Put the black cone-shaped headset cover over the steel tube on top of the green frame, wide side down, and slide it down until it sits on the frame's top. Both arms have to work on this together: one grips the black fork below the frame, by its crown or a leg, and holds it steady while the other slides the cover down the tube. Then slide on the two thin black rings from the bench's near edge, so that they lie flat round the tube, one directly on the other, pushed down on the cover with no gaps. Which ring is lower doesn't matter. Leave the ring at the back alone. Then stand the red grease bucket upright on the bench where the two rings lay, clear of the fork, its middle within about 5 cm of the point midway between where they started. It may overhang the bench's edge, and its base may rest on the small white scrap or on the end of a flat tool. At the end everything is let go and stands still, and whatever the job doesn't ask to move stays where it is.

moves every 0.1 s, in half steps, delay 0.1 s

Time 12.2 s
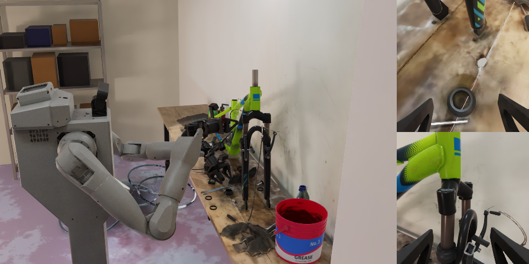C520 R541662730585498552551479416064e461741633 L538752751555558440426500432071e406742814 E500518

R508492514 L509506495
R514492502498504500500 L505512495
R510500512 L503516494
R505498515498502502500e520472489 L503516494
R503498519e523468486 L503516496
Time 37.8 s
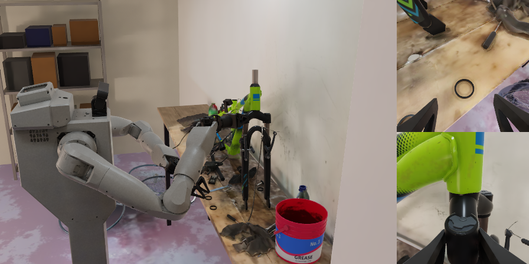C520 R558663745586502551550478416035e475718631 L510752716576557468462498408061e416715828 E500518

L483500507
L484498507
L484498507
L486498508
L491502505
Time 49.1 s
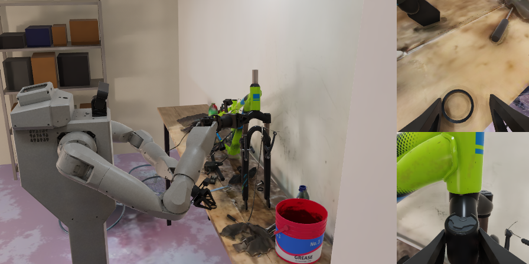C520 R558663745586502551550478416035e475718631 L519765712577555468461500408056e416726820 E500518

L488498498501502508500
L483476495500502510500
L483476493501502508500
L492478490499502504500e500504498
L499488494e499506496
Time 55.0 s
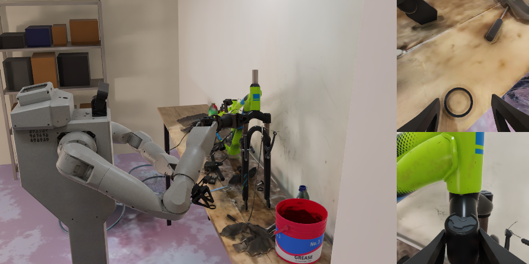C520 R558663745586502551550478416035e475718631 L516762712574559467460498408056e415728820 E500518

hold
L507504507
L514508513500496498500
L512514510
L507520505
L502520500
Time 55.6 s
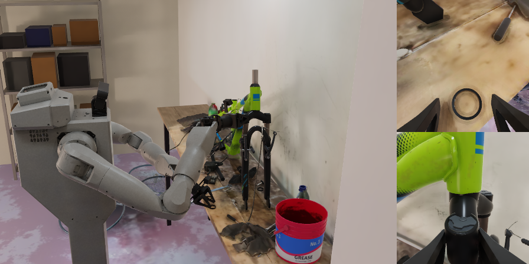C520 R558663745586502551550478416035e475718631 L518765715575559470462500407056e414729820 E500518

L500520498
L500516498
L498520500
L496524501e489516494
L494528501e489518494
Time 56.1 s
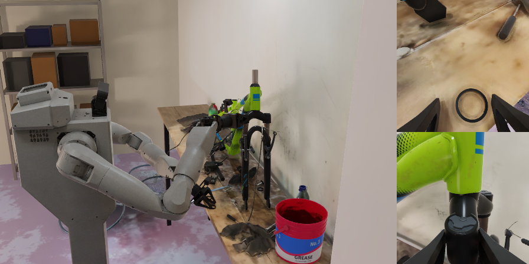C520 R558663745586502551550478416035e475718631 L519765715577557469462500407056e414729820 E500518

L492530501
L492528501
L492528501
L492528501501500504460
L492528501501500504460
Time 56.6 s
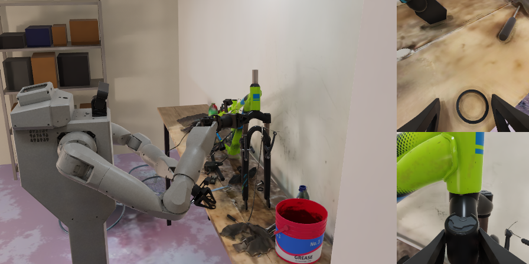C520 R558663745586502551550478416035e475718631 L520765716578555471464502407043e413731819 E500518

L487526494499502508460
L484526489499504508467
L484528489499504508467
L484528489499504508467
L484528489499504508490
L484528489499504508490
L484526489499504508490
L484528489499504508490
L484528489499504508490
L484526489499504508490
L484528489499504508490
L484528489499504508490
L484524489499504508524
L484522489499504508524
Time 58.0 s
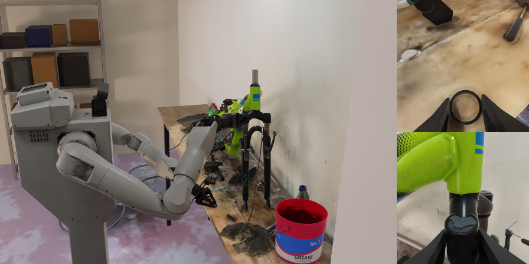C520 R558663745586502551550478416035e475718631 L520765717579555471464502407036e413731819 E500518

L486522489499504508521
L490522498501500506505
L485500495499502508500
L479478492498502510500
L481480493500502510500
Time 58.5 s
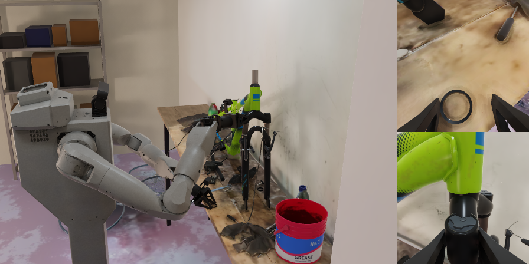C520 R558663745586502551550478416035e475718631 L518765715575558469462499408057e413731819 E500518

L490480490499504504500
L499486494e499504496
L503490496e499506496
L503494496
L495506495
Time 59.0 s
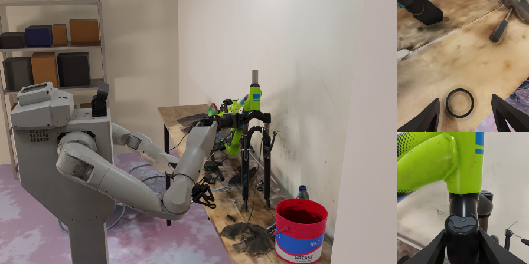C520 R558663745586502551550478416035e475718631 L517762714574560468461498408057e413730819 E500518

L496504497
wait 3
L509500506498498498500
L516500511499496494500
L513508508501498494500
L507518505
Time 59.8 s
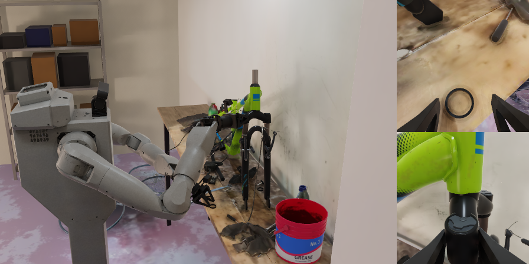C520 R558663745586502551550478416035e475718631 L518762715575558469462499408057e412731819 E500518

L502522502
L500522502
L500516500
L500514500
L500520502e491514494
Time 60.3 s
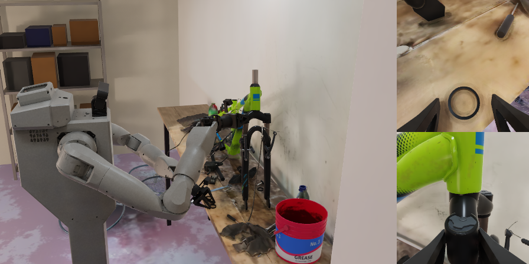C520 R558663745586502551550478416035e475718631 L518765715576557469462500408057e412732819 E500518

L498524502e489516494
L494524501
L494522501
L496520501
L496522501499498504460
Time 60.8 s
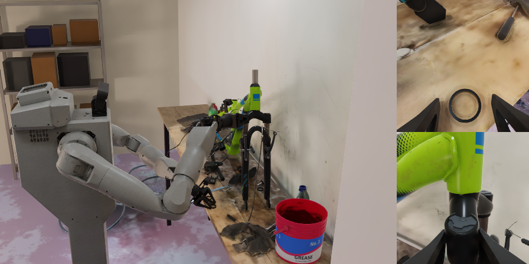C520 R558663745586502551550478416035e475718631 L519765715577555468462500408057e411733819 E500518

L496520501501498504460
L491522494499502506460
L488522490499504506467
L488520490499504506467
L488520490499504506467
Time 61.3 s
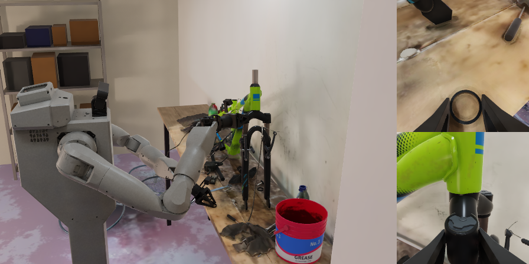C520 R558663745586502551550478416035e475718631 L520765717578555470464501407035e411733819 E500518

L488522490499504506490
L488522490499504506490
L488520490499504506490
L488522490499504506490
L488522490499504506490
L488522490499504506490
L488520490499504506490
L488520490499504506490
L488494490499504506490
L487466492499504506490
L491434515
L501404539499504496490e487474530
L516396580500502490490e467462549
L511418597499504492490
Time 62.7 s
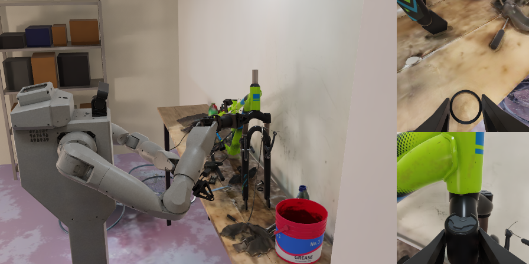C520 R558663745586502551550478416035e475718631 L519748721577554466460498408035e408728824 E500518

L501442600501506496490
L504436602499504496490
L509422601499504494490
L511414601499504492490e451450546
L509420599499504492490e448456540
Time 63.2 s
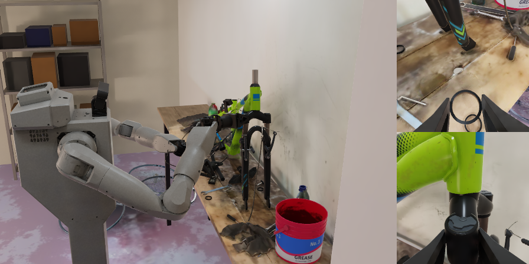C520 R558663745586502551550478416035e475718631 L520731744576551459454498411035e397715837 E500518

L505430596499502494490
L502440592499504496490
L510422593499504494490
L517400588499502492490
L516394580498502489490
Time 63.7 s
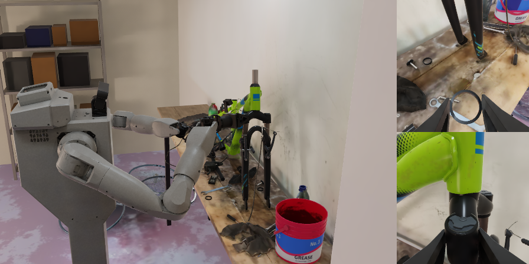C520 R558663745586502551550478416035e475718631 L521713764576546454449498414035e388704845 E500518

L515394566495504491490
L516394560495504493490e499478506
L519390552497504491490e510486502
L521388542495504491490
L519398528495506495490
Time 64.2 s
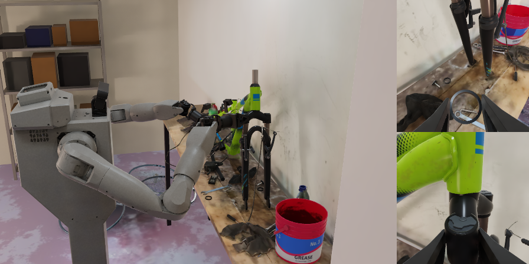C520 R558663745586502551550478416035e475718631 L524686778577538449445499417035e388696847 E500518

L521386520495506493490
L523372518496504489490
L523370518496504489490
L524376516495506491490
L524378516494506491490
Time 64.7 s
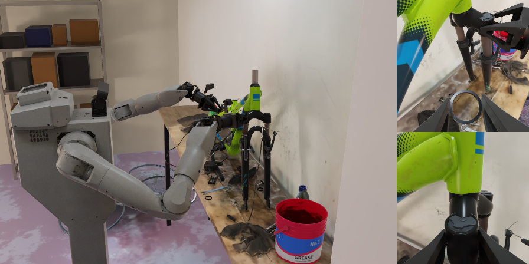C520 R558663745586502551550478416035e475718631 L529659782575533443440498420035e397691845 E500518

L528376513494504491490
L531376508494506491490
L541378497492506490490
L548380490489506492490
L558390480487508494490
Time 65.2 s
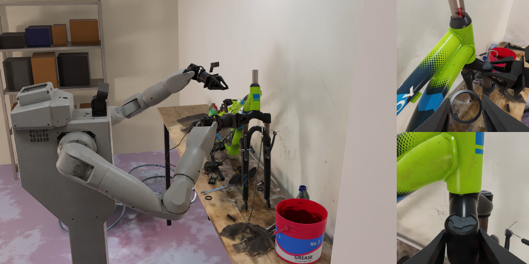C520 R558663745586502551550478416035e475718631 L540629785574522437436495423035e414681838 E500518

L564394473487510496490e581438453
L569402463486508498490e580432447
L574396460485508495490e584430438
L576386459481510493490
L574394450483510495490
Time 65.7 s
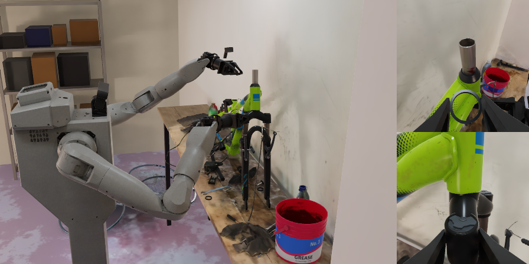C520 R558663745586502551550478416035e475718631 L555610779570513430431488428035e431671827 E500518

L561432456488508498490
L545464463492504499490
L530478471494504499490
L523486484e511470482
L517490495e501472494
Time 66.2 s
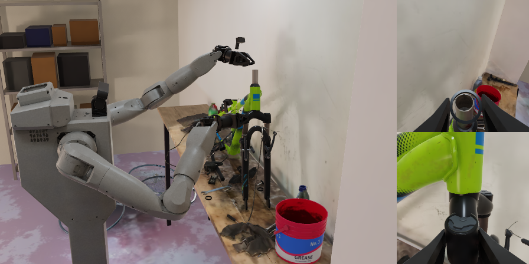C520 R558663745586502551550478416035e475718631 L567602770567508426428483433035e442662815 E500518

L503486494
L497484495
L501502494
L503510494
L503514492
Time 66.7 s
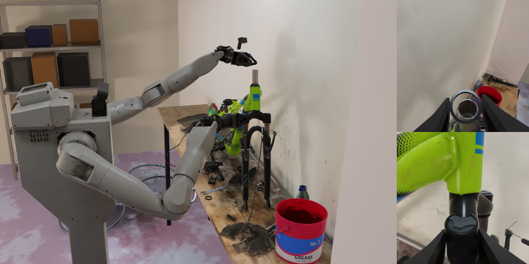C520 R558663745586502551550478416035e475718631 L568601769567507426428484433035e443660814 E500518

L505516493e492496509
L505510497e490492508
L499498506
L493480507
L495484505
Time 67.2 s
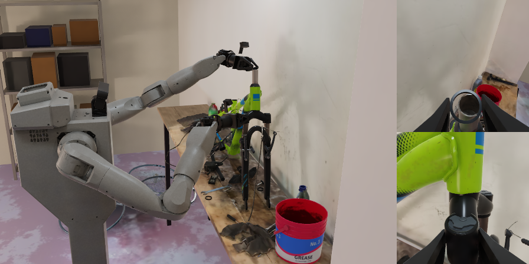C520 R558663745586502551550478416035e475718631 L569605767567507426428482433035e442660815 E500518

L497492504
L500494502
L500496502
L500496502
hold
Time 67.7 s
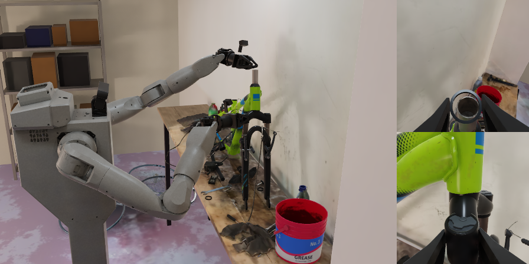C520 R558663745586502551550478416035e475718631 L569604768567507426428483433035e442660815 E500518

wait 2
L498508498
L497514493
L497522491
L499526492
L503528494
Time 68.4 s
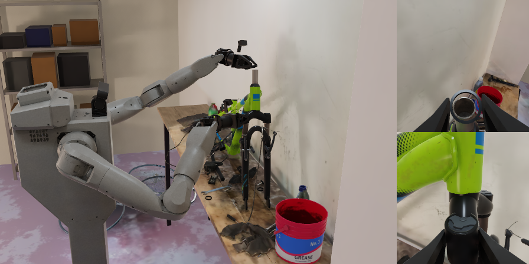C520 R558663745586502551550478416035e475718631 L568605766567507426428484433035e441661816 E500518

L503526494
L503522492e492500509
L505518493e493496507
L507516493
L508510489
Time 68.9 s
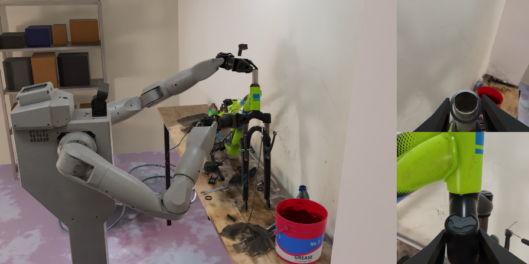C520 R558663745586502551550478416035e475718631 L569608766567505426428484433035e440662817 E500518

L508510487
L511512484503502505490
L508514487512504510490
L506514491518504515490e505450483
L503498494519504518490
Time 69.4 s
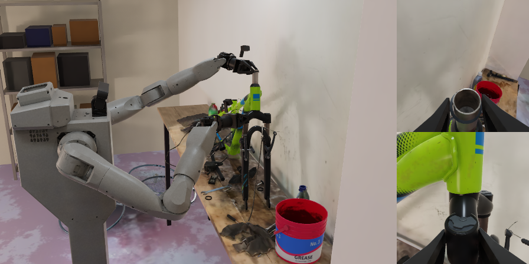C520 R558663745586502551550478416035e475718631 L570612764564515425427483434035e442658815 E500518

L500486498520504516490
L501488496520502516490
L501492496518502515490
L501500496512502510490
L501504496507500505490
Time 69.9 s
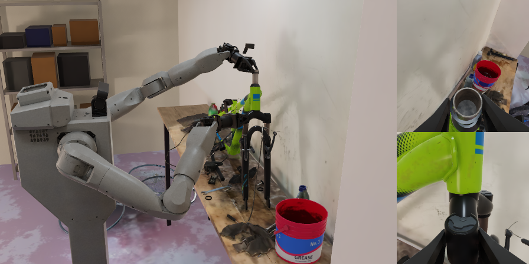C520 R558663745586502551550478416035e475718631 L570611764559535428428484433035e443646810 E500518

L497512495e491488506
L499522496e488494512
L498520498
L496514497
L499520494
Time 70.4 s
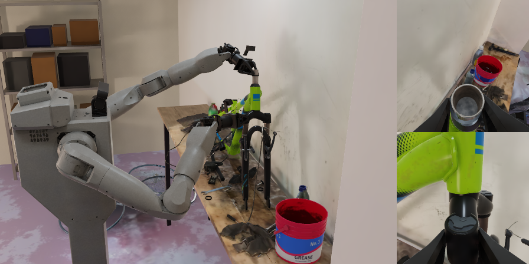C520 R558663745586502551550478416035e475718631 L569614763559537428428484432035e442645811 E500518

L499524494
L501530494
L501530492e492500511
L501528494e490496510
L499522496
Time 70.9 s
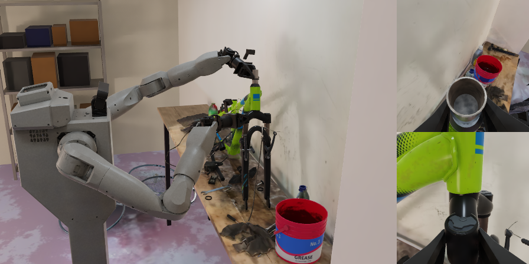C520 R558663745586502551550478416035e475718631 L570622761558537428428482433035e441646813 E500518

L499508496
L499512496
L501514496
L501516496
L501520496e491492506
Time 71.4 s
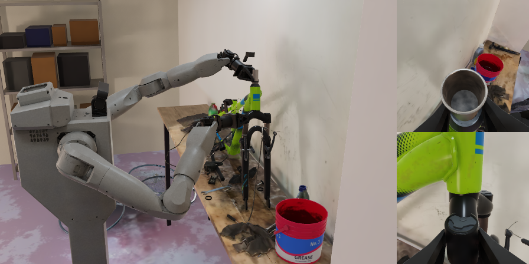C520 R558663745586502551550478416035e475718631 L570622760559537428428484433035e439646814 E500518

L501518496e491488506
L498516498
L499516496
L499516496
L501516496
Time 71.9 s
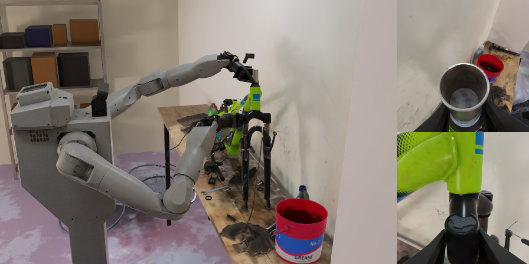C520 R558663745586502551550478416035e475718631 L570623760560535428428485433035e438645815 E500518

L501514496
L501516496
L501516496
L501514496
L501514496
L502514498
L502512500
L502512500
L500502502500500502517
L499494504500500502517
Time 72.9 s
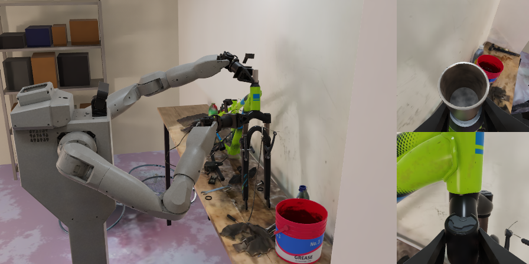C520 R558663745586502551550478416035e475718631 L570623760560535428428484433035e438645815 E500518

L500496502500500500516
L503498505
L485496526
L468494545
L449490558
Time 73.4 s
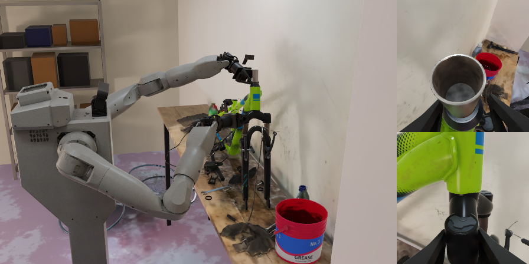C520 R558663745586502551550478416035e475718631 L567625760558537427427484434051e435646818 E500518

L444488567501496496500
L444488567501496496500
L442500551503494494500
L440508540506492491500
L436516531506494491500
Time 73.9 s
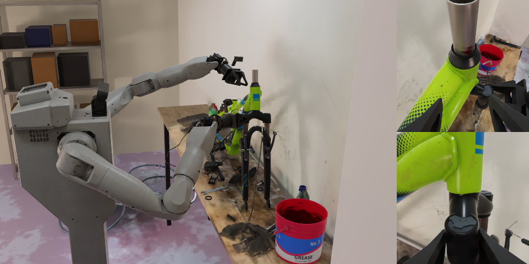C520 R558663745586502551550478416035e475718631 L553631773561539431430487430051e423650831 E500518

L459500525501496494500
L462508530503496496500
L455516527505494495500e443510535
L439524522505494493500
L461506528503494492500
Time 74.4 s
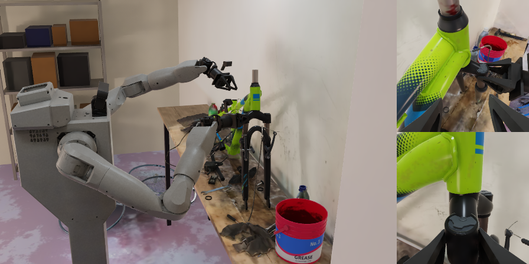C520 R558663745586502551550478416035e475718631 L542640777564542436432492427051e410654840 E500518

L463504526501496492500
L460518519503494492500
L447534513505494495500
L467518516503494496500
L475524516500494498500
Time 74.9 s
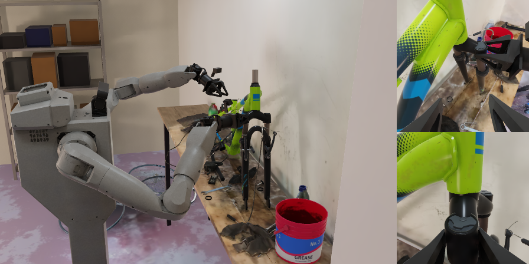C520 R558663745586502551550478416035e475718631 L532647782568542440435496424051e398659846 E500518

L474536510503494496500
L462550497503496496500
L477530506
L483530505500494500500
L486538498502494500500
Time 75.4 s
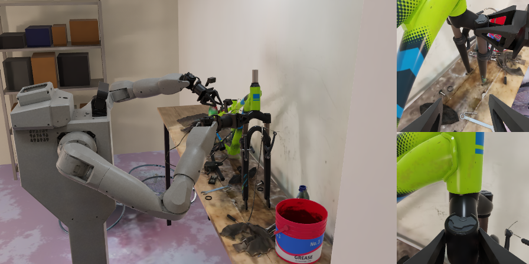C520 R558663745586502551550478416035e475718631 L527659784572544446440498420051e390665849 E500518

L478552484502496500500
L487534492e489524504
L490532496500496500500e489524504
L493544495500494500500
L486566487
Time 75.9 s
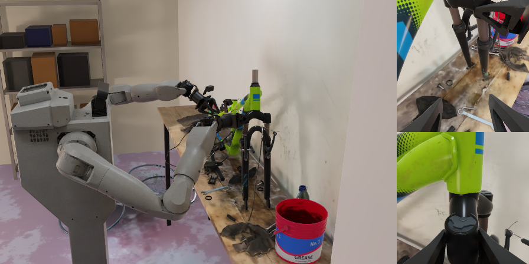C520 R558663745586502551550478416035e475718631 L523674779572546449442499418051e387669850 E500518

L492540490500498500500
L493534495500496500500
L492536490502494498500
L488550486500494500500
L492536490
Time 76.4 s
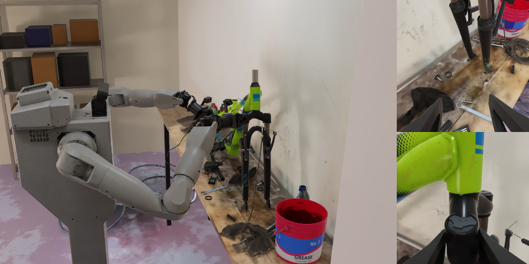C520 R558663745586502551550478416035e475718631 L521686776573548452445500416051e384673851 E500518

L494536491500498502500e498522500
L494538487e498524500
L491556480502498500500
L488556486
L494540487
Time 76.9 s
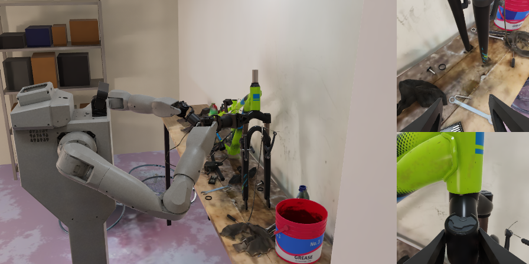C520 R558663745586502551550478416035e475718631 L517702772571553453446497416051e384677851 E500518

L500530480501502496500
L497546473502506498500
L497538481
L498534475500506500500e511524496
L499532469500508498500e515528495
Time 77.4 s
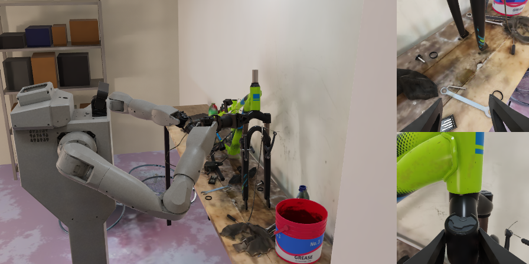C520 R558663745586502551550478416035e475718631 L516712769570554452444499417051e385681850 E500518

L497552461500510500500
L493552468499508504500
L497540469500510502500
L504526464501514496500
L506536456501516496500
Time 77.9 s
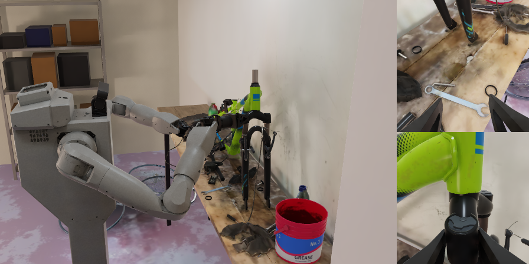C520 R558663745586502551550478416035e475718631 L514724760565554447436500423051e388686849 E500518

L503528470500510500500
L503532470500512500505e522526490
L507530463500518498505e527530486
L506548456500520498500
L500540465500512502500
